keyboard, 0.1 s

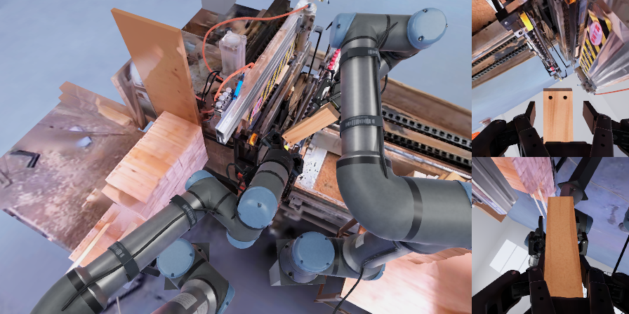R 208 586 438, -72 43 -54, 69 47 -55, 43. L 141 657 418, 36 44 82, -69 -47 55, 64. Camera 1172, -2 87 49, 100 2 0

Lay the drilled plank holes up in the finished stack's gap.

R> x40 L> d2 f2 w5 x1
